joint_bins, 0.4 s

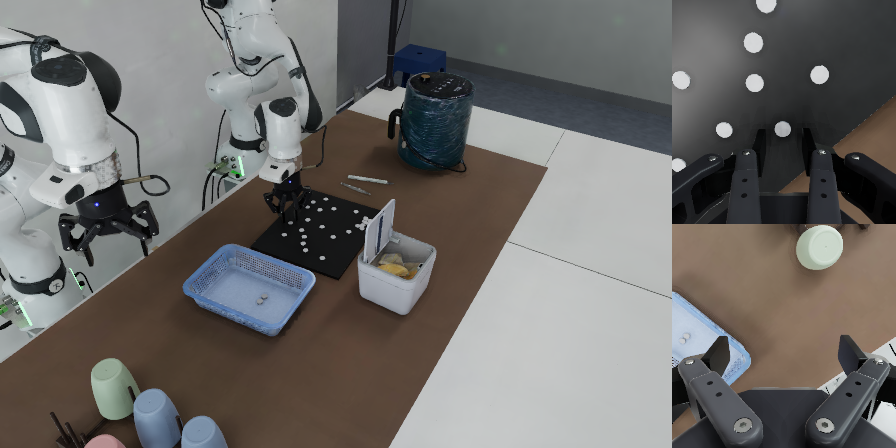R joints 1 -24 -6 -122 -2 99 38, 430 -444 321, 0 0 -100, -66 -75 0, 88. L joints -22 2 -19 -142 1 145 2, 378 123 28, 1 0 -100, -65 -76 -1, 34. Camera 1109 -836 943, -40 68 -62, 85 52 1

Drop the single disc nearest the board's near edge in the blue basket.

128 128 128 128 128 128 128 255 128 128 128 128 128 128 128 98
